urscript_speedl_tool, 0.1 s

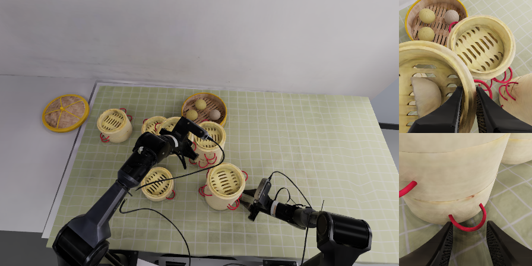R 185 905 181, -75 51 42, 49 0 87, 36. L -33 668 313, 34 83 44, 77 2 -64, 14. Camera 926, 1 89 46, 100 -1 0

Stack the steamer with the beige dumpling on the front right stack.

speedl(in_tool([0.000, 0.000, 0.000, 0.00, 0.00, 0.00]), a=5) # right
rq_move(255) # right
speedl(in_tool([0.020, 0.243, -0.047, -0.33, 0.00, 0.48]), a=5) # left
rq_move(255) # left
